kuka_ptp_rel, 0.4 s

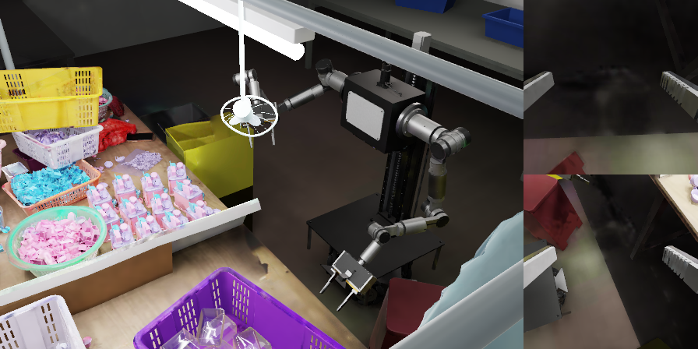R joints 155 -72 -89 -84 65 123 -36, 532 -221 166, 23 63 -74, 94 -34 0, 92. L joints -80 -88 104 -101 16 45 -22, 600 388 -186, 74 0 -67, 2 -100 1, 92. Torso joints 444. Base. Camera 1505 1363 1278, -43 -70 -56, -85 52 0

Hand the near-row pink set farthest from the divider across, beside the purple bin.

L: PTP_REL {A1 -6.69, A2 0.87, A3 0.01, A4 0.49, A5 -8.56, A6 7.25, A7 4.17}
SET_base({forward 0.0, left 0.0, turn_left 0.04})
